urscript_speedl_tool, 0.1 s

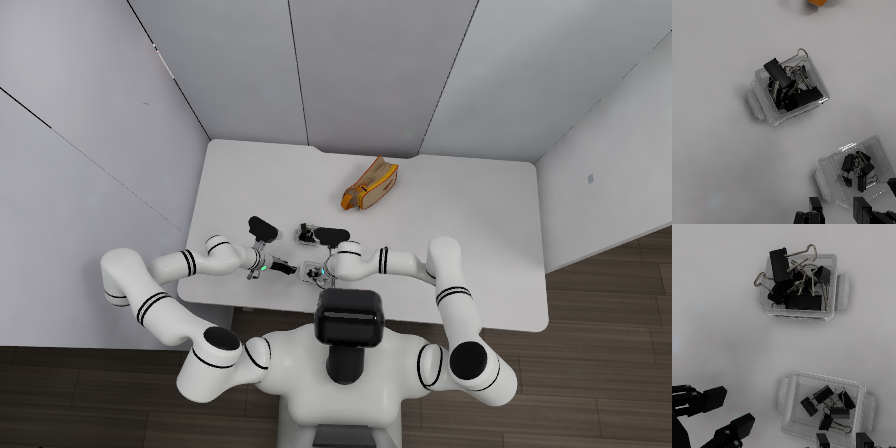R -57 1207 229, -25 97 4, 97 25 -1, 27. L -152 1186 258, 37 92 10, 81 -26 -52, 31. Camera 1276, 0 95 32, 100 0 0

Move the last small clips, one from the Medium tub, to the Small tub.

speedl(in_tool([-0.014, 0.098, -0.039, 0.04, -0.01, -0.04]), a=5) # right
rq_move(145) # right
speedl(in_tool([0.071, 0.062, 0.066, 0.03, 0.11, 0.26]), a=5) # left
rq_move(123) # left
